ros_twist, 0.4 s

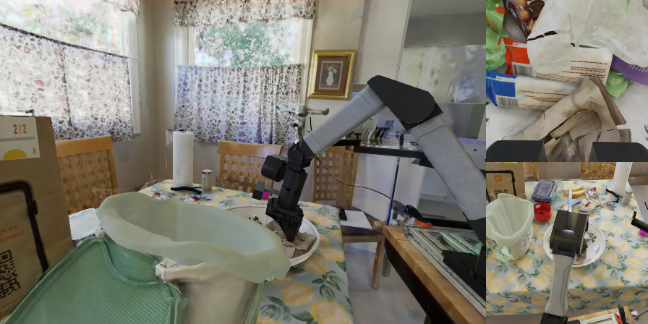R 364 -176 52, 21 2 -98, 0 -100 -2, 9. Camera 423 456 405, 14 -97 -22, -99 -16 5

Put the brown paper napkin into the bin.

twist: {linear: {x: -0.001, y: 0.001, z: -0.002}, angular: {x: -0.01, y: -0.01, z: -0.01}}
gripper: {position: 0.000}
